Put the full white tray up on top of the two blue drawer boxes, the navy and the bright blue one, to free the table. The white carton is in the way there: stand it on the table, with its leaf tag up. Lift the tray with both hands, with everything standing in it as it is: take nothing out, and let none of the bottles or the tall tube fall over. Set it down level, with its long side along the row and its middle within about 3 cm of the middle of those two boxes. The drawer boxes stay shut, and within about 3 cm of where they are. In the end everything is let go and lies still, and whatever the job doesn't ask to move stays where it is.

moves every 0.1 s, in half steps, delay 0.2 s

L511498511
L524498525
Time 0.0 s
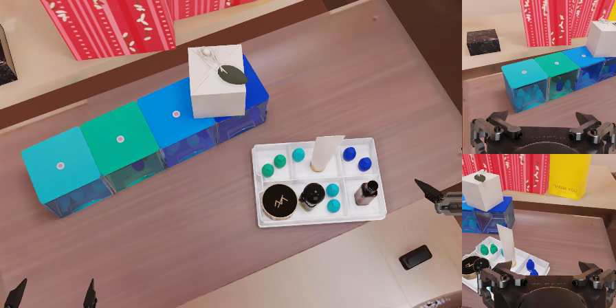C569 R587711326456558569584499554103e629664184 L431712278501558582600500498104e483676144

L540494542e474498497
L550492553502498499500e466498497
L557492551
L558490553
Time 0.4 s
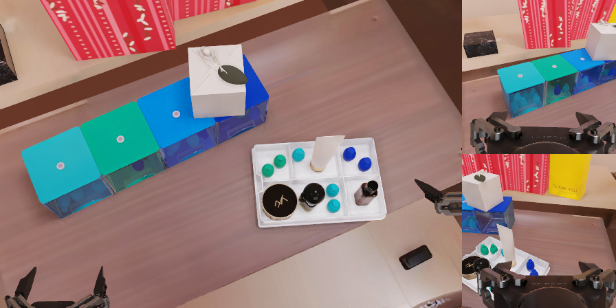C569 R587711326456558569584499554103e629664184 L435711284500558582600500500104e480677144

L553488556504500501500e422496504
L558490555
L540498529
L539496531e404486517
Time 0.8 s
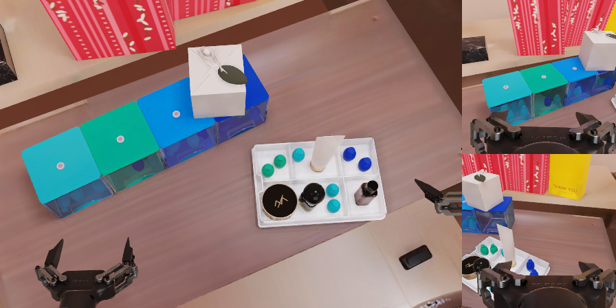C569 R587711326456558569584499554103e629664184 L445710295499556583600500501104e469678146

L544496545500498500500e380490538
L558492553
L539492533
L537492533502500499500
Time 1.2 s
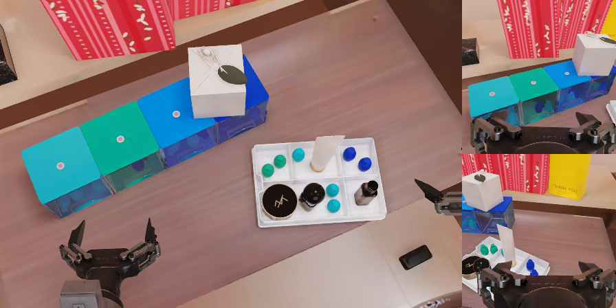C569 R587711326456558569584499554103e629664184 L454709302498557582600500502104e448676151

L544496543e436524574
L556494555e428530598
L532494536
L532494536502500501500
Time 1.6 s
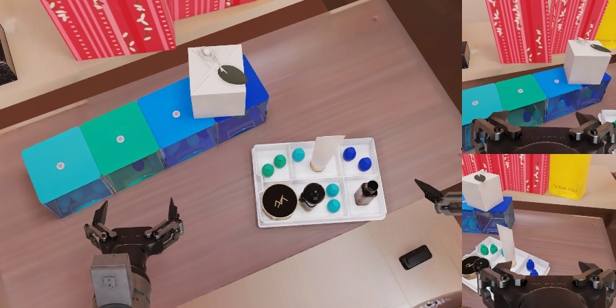C569 R587711326456558569584499554103e629664184 L462708310498556583600499503104e436680164

L540498544e473532586
L554494554e473536607
L532494536
L532496536502500501500
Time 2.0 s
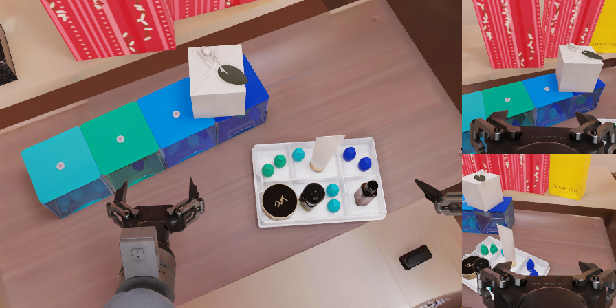C569 R587711326456558569584499554103e629664184 L470707319498556583600499504104e429686180

L540500544e502528583
L551496555502498499500
L529496537
L532502536e499510564
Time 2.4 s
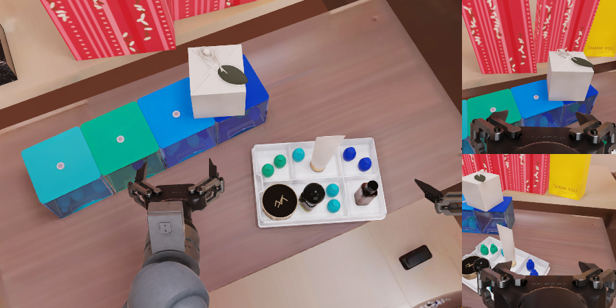C569 R587711326456558569584499554103e629664184 L478706327497555584600499504104e429692195

L537502547e504512584
L546496560
L527502536
L520506532500498500500
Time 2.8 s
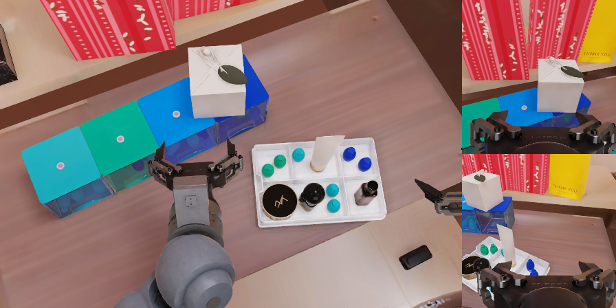C569 R587711326456558569584499554103e629664184 L485706336497554584600499505104e431695210

L523508537e493492562
L526506540e483484570
L513502535
L516506525
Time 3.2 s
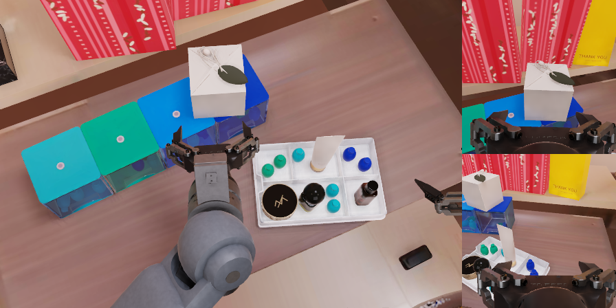C569 R587711326456558569584499554103e629664184 L491707343497554584600498506104e435697220

L512506518502498501500e486484538
L504506516e471474538
L498506514
L499506512
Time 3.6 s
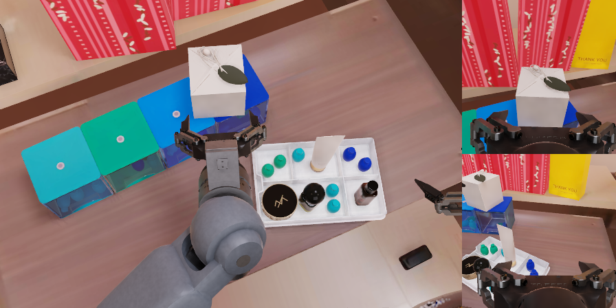C569 R587711326456558569584499554103e629664184 L494707348496553584600498506104e433695229

L503508511e480478528
L503506511e474472534
L496504514
L500504508
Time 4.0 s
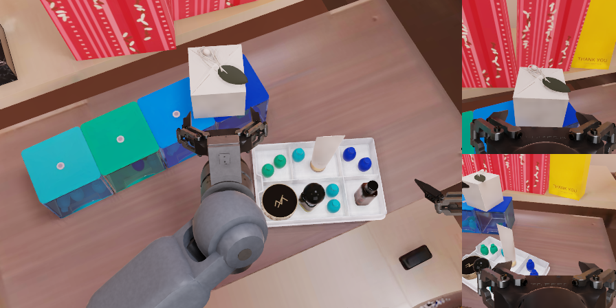C569 R587711326456558569584499554103e629664184 L494709350496553585600498506104e430692233

L501504504
Le491488512
Le491488512
hold
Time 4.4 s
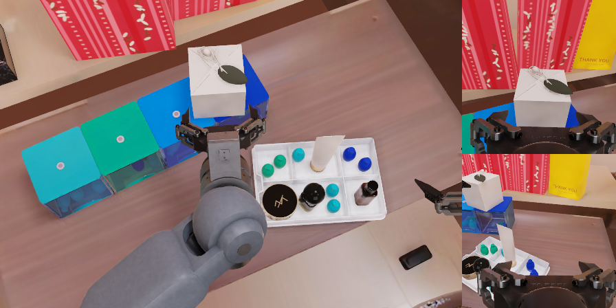C569 R587711326456558569584499554103e629664184 L494709351495553585600498506104e428690236

hold
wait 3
L500506508
L498510514
L499512520
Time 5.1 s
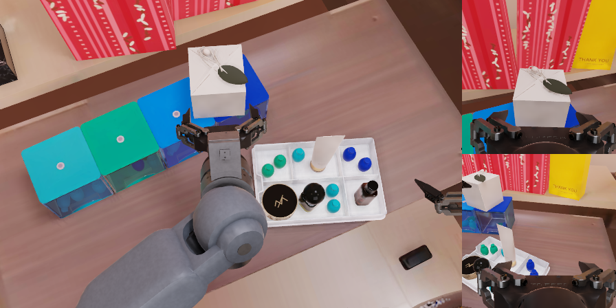C569 R587711326456558569584499554103e629664184 L494709352495553585600499506104e427688237

L501512521e490484522
L501512521e489480526
L497512520
L497514520
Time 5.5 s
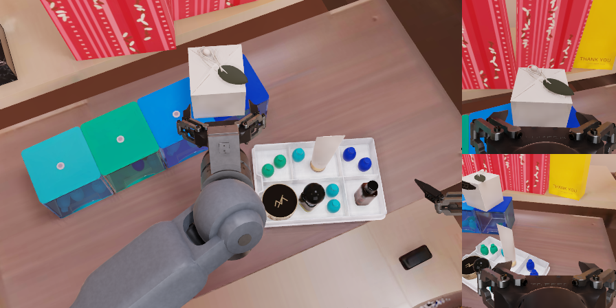C569 R587711326456558569584499554103e629664184 L494712355495553585600498507104e427687239

L499514520
L500512523
L501512521e497488520
L499510518e495486519
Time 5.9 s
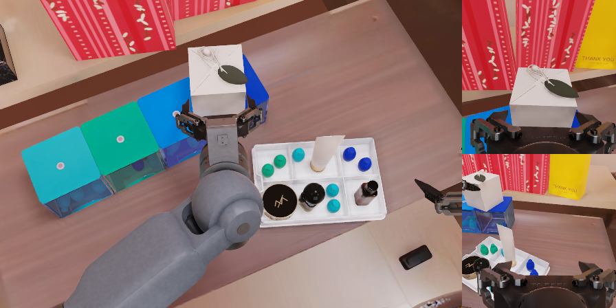C569 R587711326456558569584499554103e629664184 L493715359495553584600499507104e426685242

L498506516
L499508512
L504508509
L504506509
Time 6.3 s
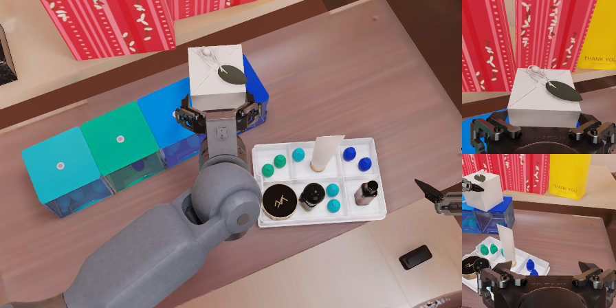C569 R587711326456558569584499554103e629664184 L492717363495553585600499507104e426684245

L501504511
L501504513e497490512
L502502507500500500483e497492510
L501500502500502500483
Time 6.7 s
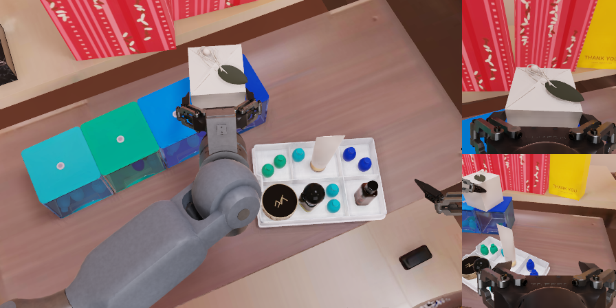C569 R587711326456558569584499554103e629664184 L492718364495553584600499507104e426684246

L502500501500502500487
L502500501500500500489
L502500499500500500490
L502500499500500500490
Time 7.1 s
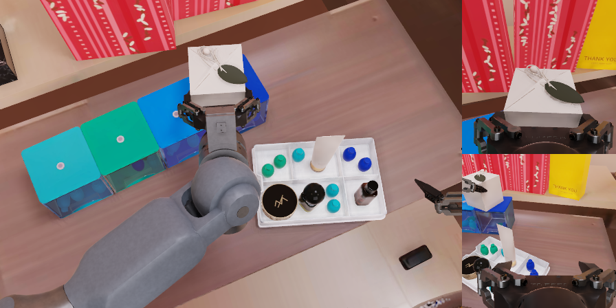C569 R587711326456558569584499554103e629664184 L492718365495553585600499506099e426683247

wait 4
L501486498
L499470496
L489462472500506500490
L478462451502510501490
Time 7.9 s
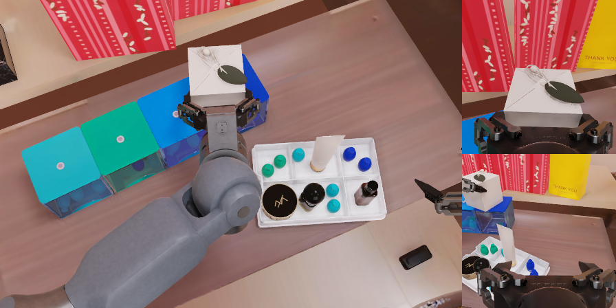C569 R587711326456558569584499554103e629664184 L493717365495554584600499507099e425682246

L482476454502508501490
L491488450501510498490
L483494439501510498490
L473496431500510500490
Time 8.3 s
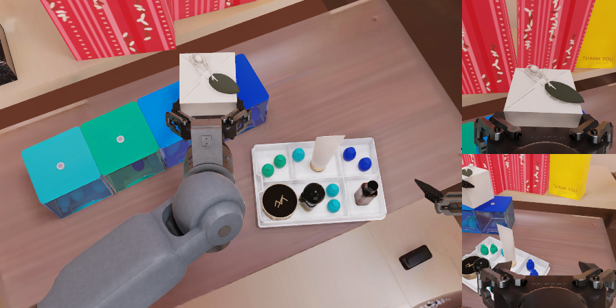C569 R587711326456558569584499554103e629664184 L489712356499554584600499501099e418678239

L490496454501508498490
L488496453501508498490
L483496441500510500490
L474498429499512502490
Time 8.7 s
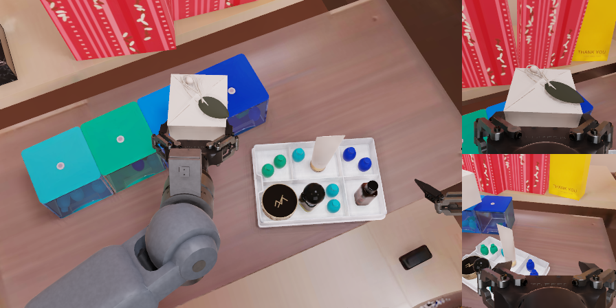C569 R587711326456558569584499554103e629664184 L484712345504554584600499495098e409672228

L490496454501508498490
L488498453501508498490
L485496442501510498490
L471500430499510502490
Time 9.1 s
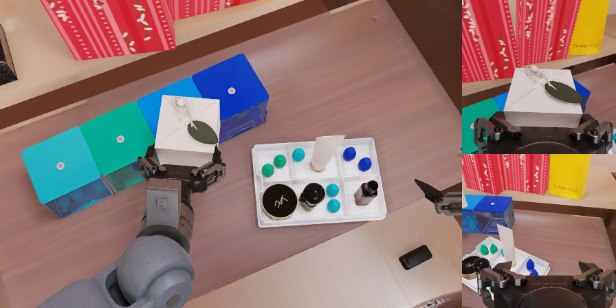C569 R587711326456558569584499554103e629664184 L480712334510554584599499489098e402663216

L487498455500508500490
L488508453500508500490
L484512444501510498490
L476522435498510499490
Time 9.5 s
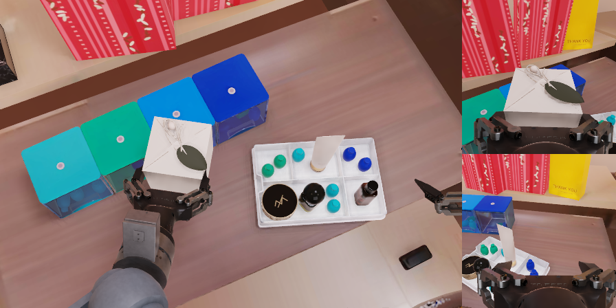C569 R587711326456558569584499554103e629664184 L476712324515553583599499483098e398651204

L484538452500506500490
L489558464500504500490
L488572468498504501490
L487574480
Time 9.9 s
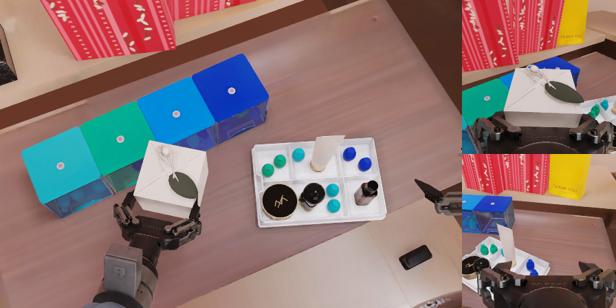C569 R587711326456558569584499554103e629664184 L472717314520552583597499477098e396641196

L492576490
L497574495e513546497
L497554497e512534493
L496544499
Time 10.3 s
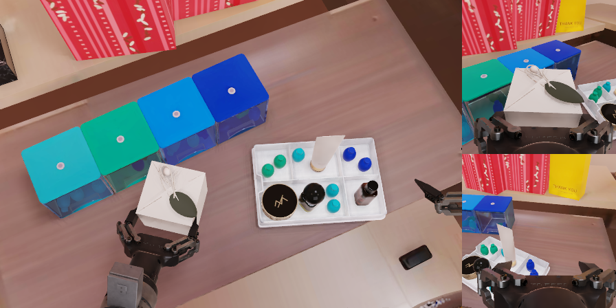C569 R587711326456558569584499554103e629664184 L471731310521553582597499476098e397645196

L497536503
L498536501
L498532499
L500524500
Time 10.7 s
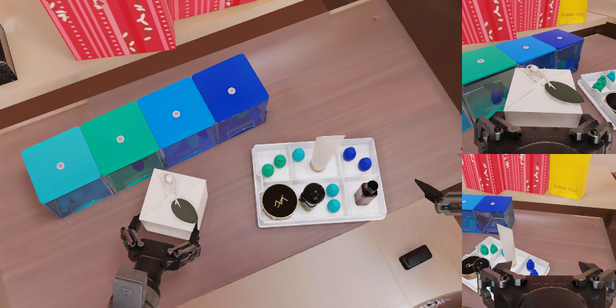C569 R587711326456558569584499554103e629664184 L471740310520553582597499476098e399652196

L498520499
L500514500
L500512500
L502512499
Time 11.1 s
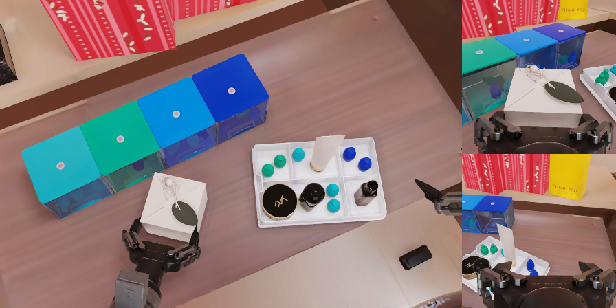C569 R587711326456558569584499554103e629664184 L470745310520554582597499476098e400654197

L501512498
L502512499
L502510501
L502504501
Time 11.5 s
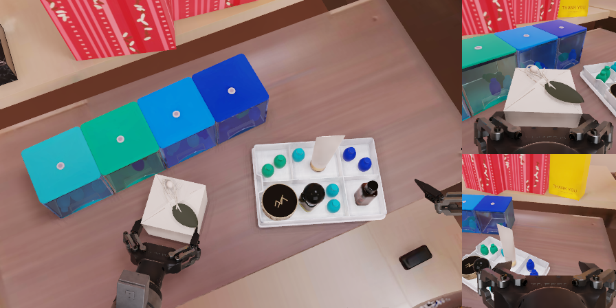C569 R587711326456558569584499554103e629664184 L470747310520554582597499476098e400656197

hold
hold
hold
R498504499498502499460 L500502500500502500514
R499508498496504499460 L500502500500502500506
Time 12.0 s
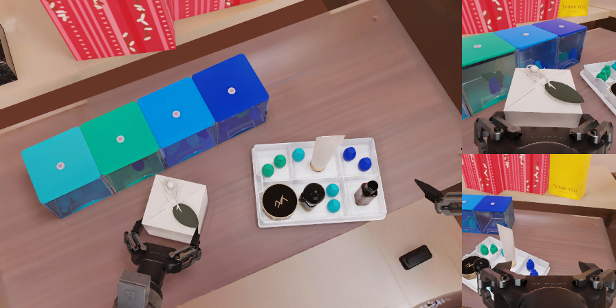C569 R587711326456558569584499554103e629664184 L471748310520553582597499476098e400656197

R493516494492506498460 L494492486500500500505
R491522494490508497460e519488507 L490482475
R486528492488512497460e524488511 L493474459
R483536485483514493465 L494468453
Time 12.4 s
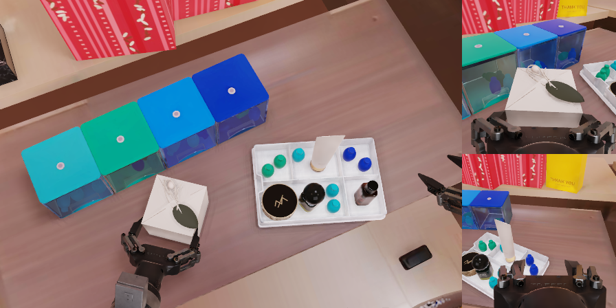C569 R587714325460561568586500551057e629665184 L470747308521553582597499476103e400654197

R479536484483512495480 L501462451496500499500
R480530490485512496492e559476541 L507456450494498498500
R486530490486514496500e594448559 L535456476485494500500
R484532483485508494500 L560462500479492501500
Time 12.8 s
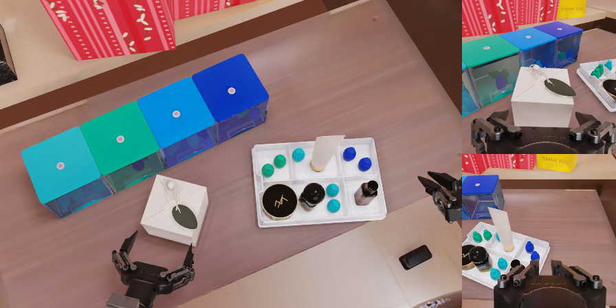C569 R585721323469570565591502541018e632665187 L468741299520555581597499476103e398646193

R485526486488506497500 L567454520486494498500
R488520492490506497500e541486548 L562462523486494498460
R490522491490508497500e542488557 L563468528481492501460
R488522492491508495500 L572462534482492499460e546620552
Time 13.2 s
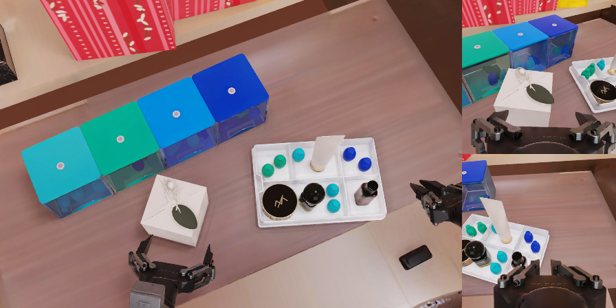C569 R583727321477577560594503533017e645659198 L477735298515566574598498482099e399650195

R489514495492504498500 L549470526492496500460e534580534
R488510497494504498500e521500543 L542486528490494499460
R493518496493508496500e522504548 L546498537481492501465
R488524492488508497500 L557488557481490501480
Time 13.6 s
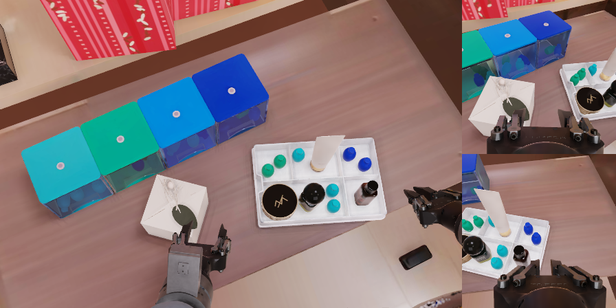C569 R582731319481581556596503528017e650659206 L488731302511575565599496488045e406668205

R492514498494506498500 L531492539489494503491e537538591
R496514499494506498500e514502539 L523506544491496502500e521510589
R496522493490508497500e515504550 L521522553487494503500
R493524494491508495500 L529524568487492503500
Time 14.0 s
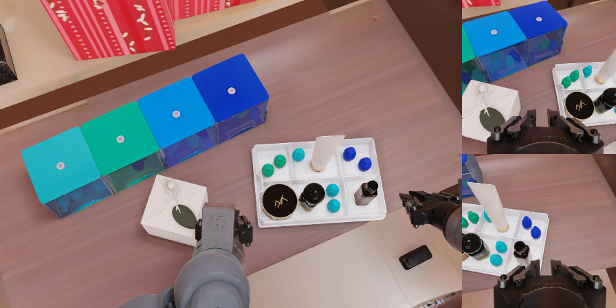C569 R580735318486584552597503522017e652662213 L498730309507582556600496493017e417683223

R492516498494506498500 L514518547491494502500e521494576
R492516498492506498500e511506544 L512520547491494502500e511478575
R495520495490508497500e515504558 L514526556489494503500
R495524496491508495500 L520532565487494503500
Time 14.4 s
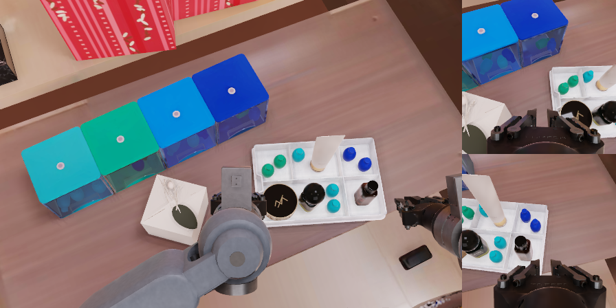C569 R579739317490588547599502517017e653665220 L503735318505587549600496498017e424685239

R497518497492506498500 L506524545491496504500e516478562
R494514498494504498500e511498544 L506520545493494502500e511466565
R499512498495506496500e518486555 L510520546491494502500
R499512498495504496500 L513522545491496502500
